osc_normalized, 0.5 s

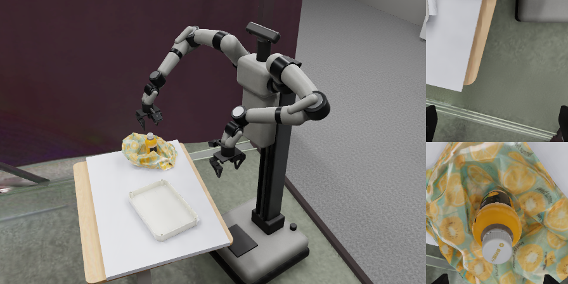R 422 -361 211, 0 0 -100, 100 0 0, 68. L 346 179 243, -1 0 -100, -100 -1 1, 90. Base. Camera 1115 1168 1242, -48 -67 -56, -82 58 0

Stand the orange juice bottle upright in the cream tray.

[0.005, -0.025, -0.075, -0.004, 0.006, 0.009, -0.50, 0.000, 0.000, 0.000, 0.000, 0.000, 0.000, -0.99, 0.000, 0.000, 0.000]
